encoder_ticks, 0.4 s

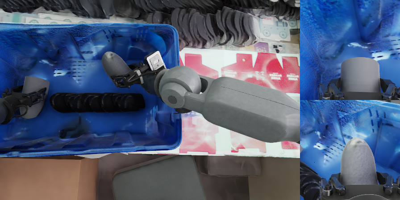R joints 28 73 -83 67 129 -23 21, 703 72 144, 50 40 -77, 41 -89 -20, 73. L joints -25 -59 118 -30 -114 15 32, 746 390 63, 55 -26 -79, -37 -93 4, 79. Camera 462 98 823, 17 -14 -97, -27 -96 10
2369,2874,1101,2815,3512,1789,2286,73,1766,1378,3386,1704,750,2222,2415,79

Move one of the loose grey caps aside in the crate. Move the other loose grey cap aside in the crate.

2316,2908,1092,2746,3560,1839,2331,66,1794,1379,3390,1740,770,2161,2460,72
